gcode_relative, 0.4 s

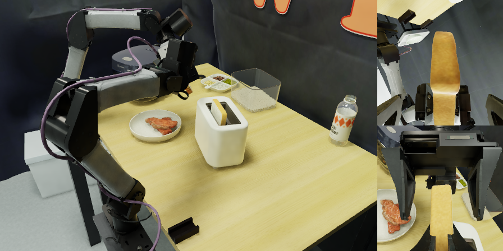R 300 -96 318, 51 82 -28, 83 -37 42, 7. L 319 -64 307, -20 -90 -39, 83 -37 42, 79. Camera -150 -873 697, 44 72 -54, 85 -53 0

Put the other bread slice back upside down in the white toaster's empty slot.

T1 G91 G1 X-1.0 Y1.7 Z-0.7 A0.0 B0.2 C0.2 S4.2
T2 G91 G1 X5.0 Y29.9 Z12.9 A-0.1 B-0.1 C0.1 S80.2
